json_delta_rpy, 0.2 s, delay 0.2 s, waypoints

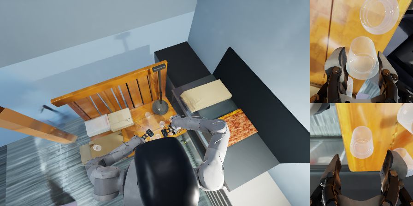R 358 -152 92, -3 9 -100, 94 35 0, 75. L 267 97 63, 17 -20 -96, -75 -66 0, 51. Camera 57 11 1359, 42 -1 -91, -4 -100 -1

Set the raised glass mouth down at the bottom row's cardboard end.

{"right": {"position": {"x": -0.4, "y": 3.2, "z": -45.8}, "rotation": {"roll": 0.6, "pitch": -0.1, "yaw": -0.3}}, "left": {"position": {"x": 4.4, "y": -9.9, "z": -19.3}, "rotation": {"roll": 0.7, "pitch": 0.1, "yaw": 0.0}, "grip": 0.08}}
